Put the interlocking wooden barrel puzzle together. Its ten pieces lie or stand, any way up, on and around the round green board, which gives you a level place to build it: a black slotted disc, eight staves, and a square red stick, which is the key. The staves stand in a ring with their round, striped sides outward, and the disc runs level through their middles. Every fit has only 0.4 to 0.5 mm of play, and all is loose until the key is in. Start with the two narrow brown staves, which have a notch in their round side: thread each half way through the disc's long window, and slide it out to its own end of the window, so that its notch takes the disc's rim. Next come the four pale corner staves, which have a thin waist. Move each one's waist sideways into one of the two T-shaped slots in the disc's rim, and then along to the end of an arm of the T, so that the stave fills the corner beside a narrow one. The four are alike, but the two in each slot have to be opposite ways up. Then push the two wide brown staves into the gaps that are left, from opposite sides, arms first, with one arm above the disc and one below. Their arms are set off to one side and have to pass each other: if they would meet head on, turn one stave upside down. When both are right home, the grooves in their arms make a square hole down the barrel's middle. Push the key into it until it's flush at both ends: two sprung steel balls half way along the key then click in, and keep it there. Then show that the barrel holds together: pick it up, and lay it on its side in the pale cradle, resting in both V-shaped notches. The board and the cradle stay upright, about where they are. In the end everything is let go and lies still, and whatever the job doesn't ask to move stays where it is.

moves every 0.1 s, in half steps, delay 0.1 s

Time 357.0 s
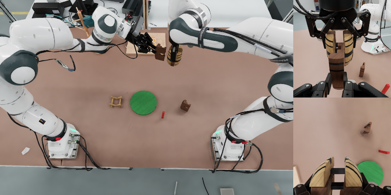C563 R533688413508600498474500404083e612608329 L508684420582552477473499404026e377613351

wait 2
L504500500
L508500498
L514500498
L522500495500498498490
L528500495
L530502499
L528502501
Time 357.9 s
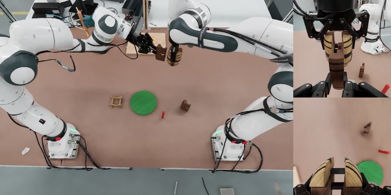C563 R533688413508600498474500404083e612608329 L509684419582552477473500404026e377613351

L530502503
L534504503
L534504505
L536504505500496498490
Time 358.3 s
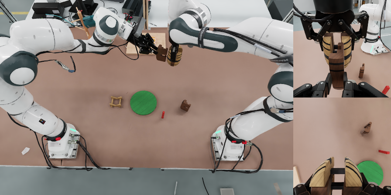C563 R533688413508600498474500404083e612608329 L510683417582553477473500404026e377613350

L536504507
L532504509
L530504509
L528504511
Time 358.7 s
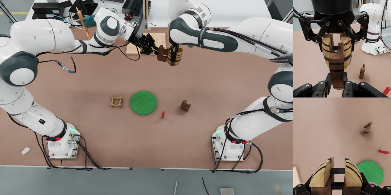C563 R533688413508600498474500404083e612608329 L511683417582553478474500403026e377613350

L528504511
L526504509
R496498500 L524502505
R492496500 L518498504
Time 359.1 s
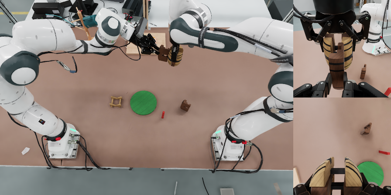C563 R535689413509600497473500404083e612608329 L513684418582553478475500403026e378614351

R488494498 L514496502
R484494498 L510496500
R488494498 L506496500
R496496502 L496496502
